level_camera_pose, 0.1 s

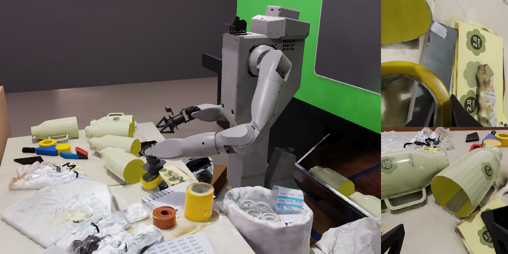R -177 745 2012, -88 36 -31, -32 2 95, 89. L -176 852 1677, 0 77 64, 73 -44 53, 18. Camera 925, 0 34 94, 100 0 0
R456686753412536469468502595089 L456713669500577564573456553018

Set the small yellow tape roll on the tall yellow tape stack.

R456687753 L456709669500577563573456553000
